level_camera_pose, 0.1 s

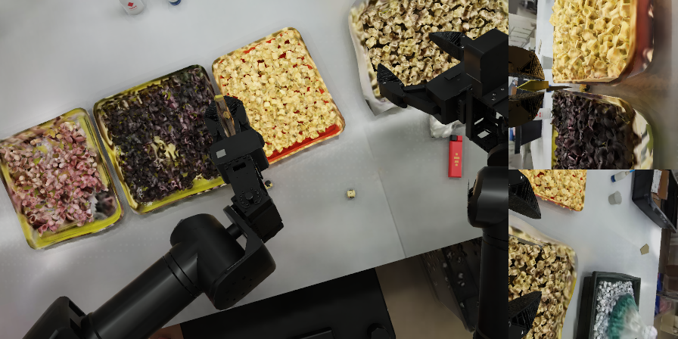R 207 722 263, -40 59 70, 86 -2 50, 92. L -103 773 186, -30 56 77, -93 1 -37, 15. Camera 847, -6 99 8, 100 6 0
R552681316460559570586498550092 L474693297470556577407501463015

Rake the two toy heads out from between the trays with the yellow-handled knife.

L475695296470556577407501463000
